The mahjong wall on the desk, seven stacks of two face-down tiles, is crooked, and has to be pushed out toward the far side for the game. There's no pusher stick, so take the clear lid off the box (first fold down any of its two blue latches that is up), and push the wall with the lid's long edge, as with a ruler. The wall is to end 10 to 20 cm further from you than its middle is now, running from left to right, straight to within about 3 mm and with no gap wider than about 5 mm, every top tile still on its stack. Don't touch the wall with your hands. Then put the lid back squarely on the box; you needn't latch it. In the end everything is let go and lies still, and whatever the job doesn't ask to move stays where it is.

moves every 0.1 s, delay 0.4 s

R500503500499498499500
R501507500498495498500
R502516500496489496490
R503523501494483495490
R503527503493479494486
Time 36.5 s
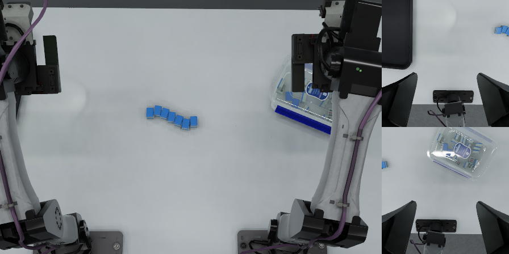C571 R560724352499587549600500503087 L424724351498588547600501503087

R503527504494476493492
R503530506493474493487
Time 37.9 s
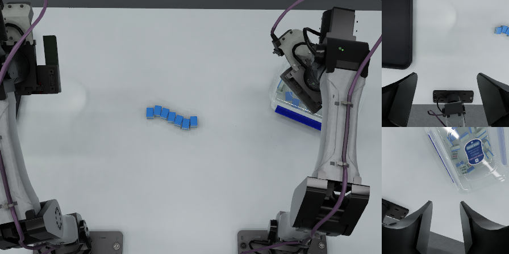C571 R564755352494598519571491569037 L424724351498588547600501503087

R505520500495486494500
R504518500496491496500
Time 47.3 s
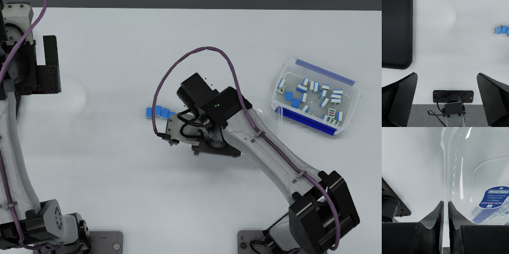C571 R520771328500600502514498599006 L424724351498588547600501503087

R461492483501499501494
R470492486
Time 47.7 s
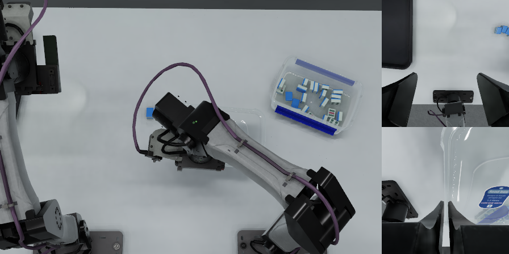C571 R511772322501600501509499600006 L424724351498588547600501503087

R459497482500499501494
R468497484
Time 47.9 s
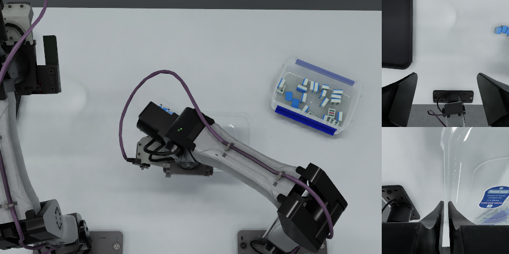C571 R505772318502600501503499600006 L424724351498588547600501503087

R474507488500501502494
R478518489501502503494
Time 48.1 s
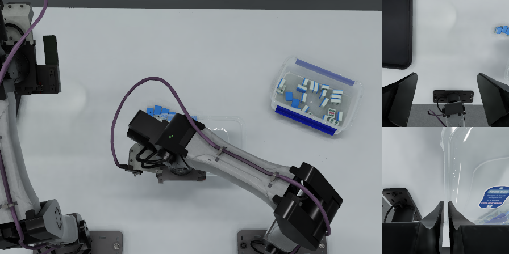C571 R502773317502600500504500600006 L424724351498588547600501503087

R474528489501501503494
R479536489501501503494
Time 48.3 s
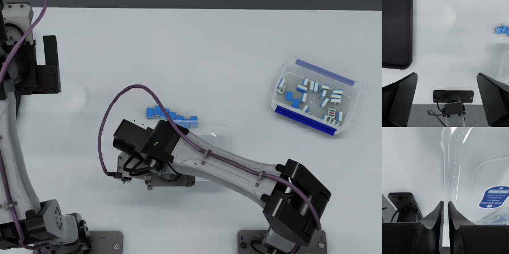C571 R496774312503600500499500600006 L424724351498588547600501503087

R484536493501502503494
R488532497501503504494
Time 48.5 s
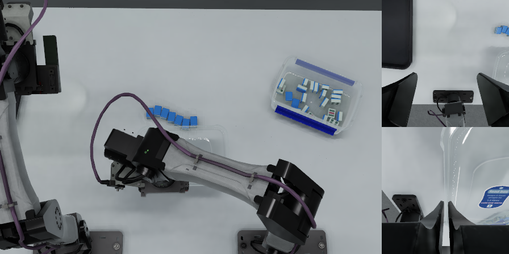C571 R494775311504600500500500600006 L424724351498588547600501503087

R487525499501503505494
R487520502501502505494
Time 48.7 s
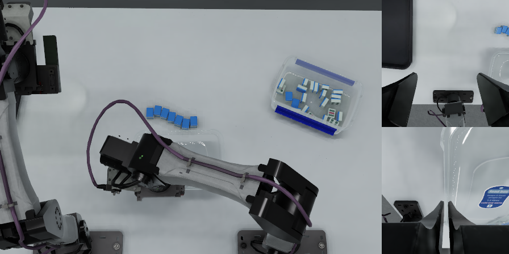C571 R492781309505600499498501600006 L424724351498588547600501503087

R488516504501502505494
R489513505501502504494
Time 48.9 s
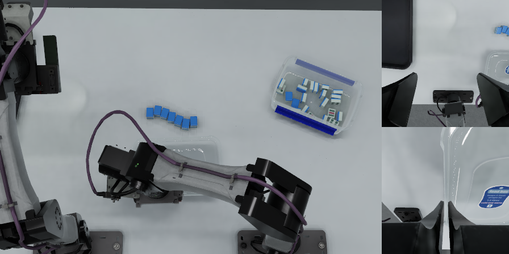C571 R492786308506600499499501600006 L424724351498588547600501503087

R491512505501501503494
R492508503
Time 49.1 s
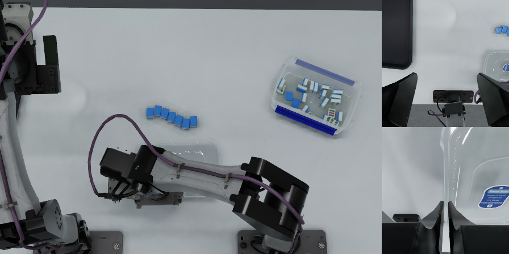C571 R492790308505600500499500600006 L424724351498588547600501503087

R494507506
R495505508
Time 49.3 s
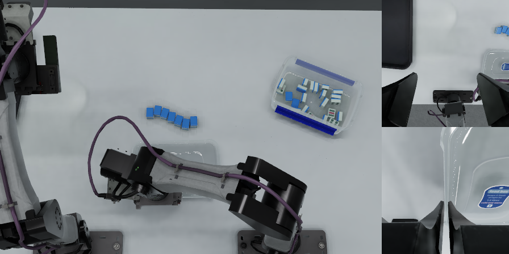C571 R491792308503600500499500600006 L424724351498588547600501503087

R496505510
R496504509
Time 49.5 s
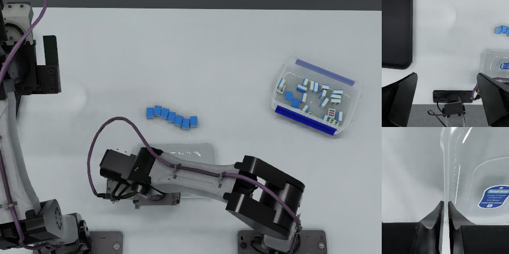C571 R490793309503600500499500600006 L424724351498588547600501503087

R495503506
R495502504
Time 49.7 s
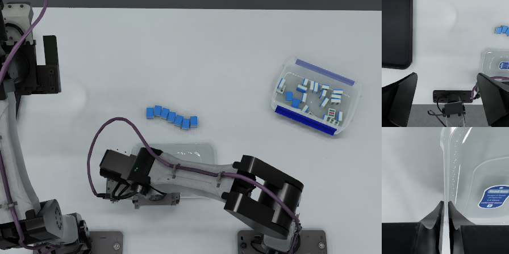C571 R490794309503600500500500600006 L424724351498588547600501503087

R494501503
R495501503
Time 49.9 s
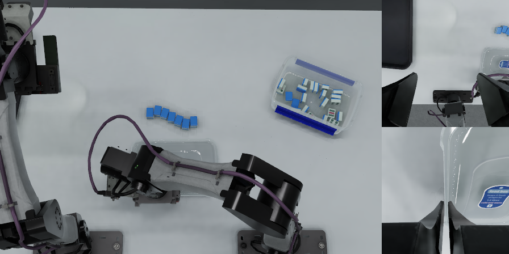C571 R490794310503600500500500600006 L424724351498588547600501503087

R495501503
R495501503
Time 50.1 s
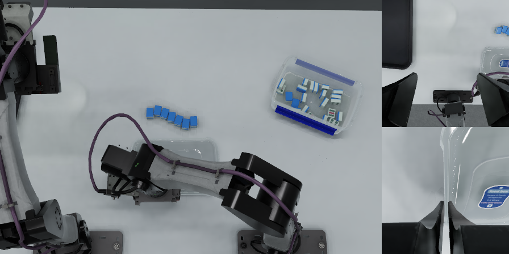C571 R490794311503600500500500600006 L424724351498588547600501503087

R495501503
R495501503
R495501503
R496500502
R496499501
R497498501
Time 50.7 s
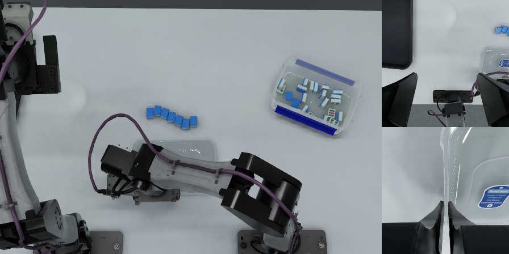C571 R490795311503600500500500600006 L424724351498588547600501503087

R497498501
R497498501
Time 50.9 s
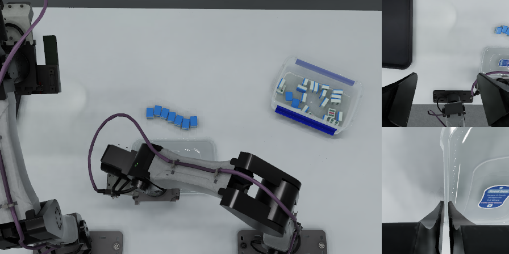C571 R490795311502600500500500600006 L424724351498588547600501503087

R497498501
R497498501
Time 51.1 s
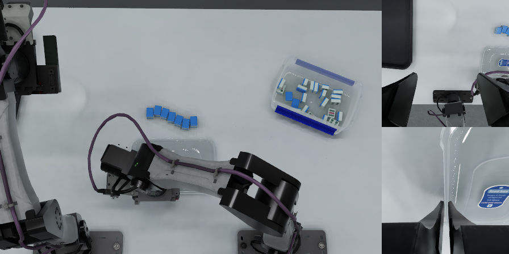C571 R490795311502600500500500600006 L424724351498588547600501503087

R497498501
R497498501
R497498501
R497498501
R497498501
R497499501
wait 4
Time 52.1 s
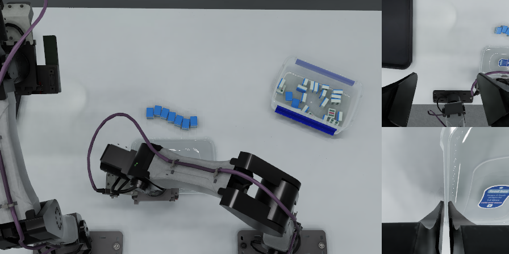C571 R489795311502600501500499600006 L424724351498588547600501503087

R500500503
R500500507
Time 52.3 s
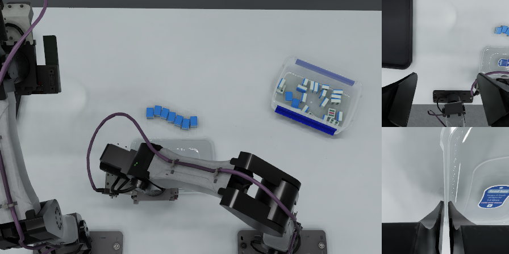C571 R489795312501600501500499600006 L424724351498588547600501503087

R500500512
R501501515
R501501517
R502501517
R501500517
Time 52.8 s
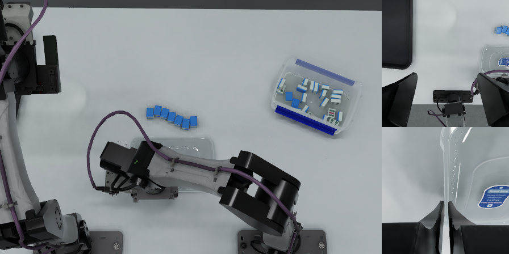C571 R489794314501600501500499600006 L424724351498588547600501503087

R502500516
R502500516
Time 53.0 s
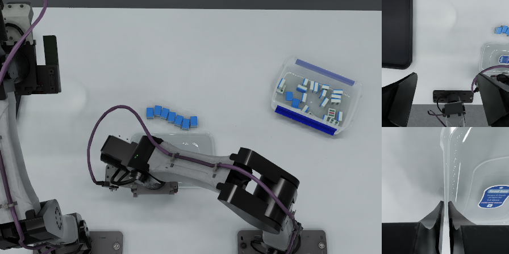C571 R489795316501600501501499600006 L424724351498588547600501503087

R503500516
R503500521
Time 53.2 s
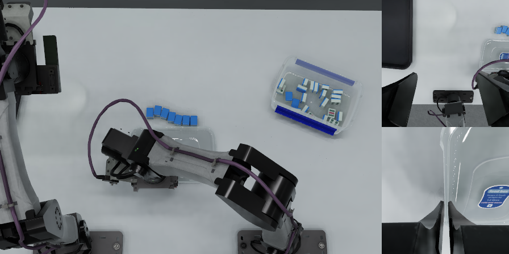C571 R489795320501600501501499600006 L424724351498588547600501503087

R504500525
R505500529
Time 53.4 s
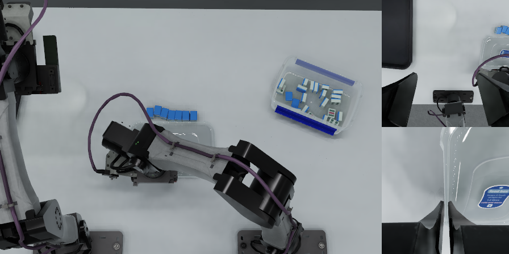C571 R488795323500600501501499600006 L424724351498588547600501503087

R507500529498498498494
R508500529497498497494
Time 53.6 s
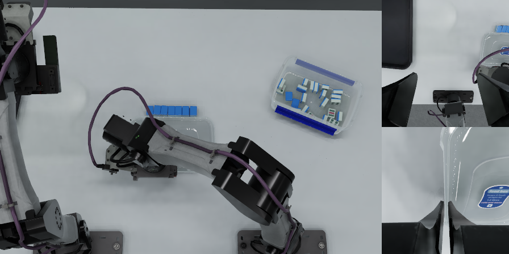C571 R488795326500600502501498600006 L424724351498588547600501503087

R509500527497498496494
R508500516497498496494
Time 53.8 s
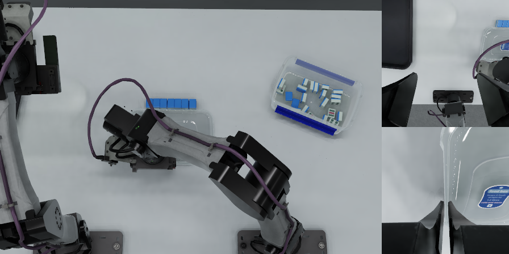C571 R487795332498600503502497600006 L424724351498588547600501503087

R509500512496497496494
R509500509496497496494
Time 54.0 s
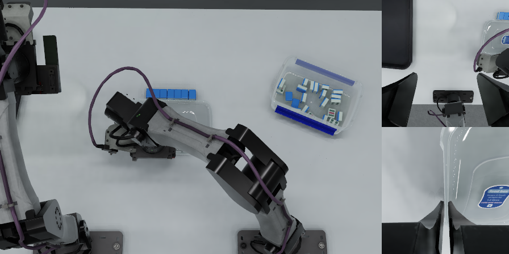C571 R487795337498600503502497600006 L424724351498588547600501503087

R508500511496498496494
R508501507496499497494
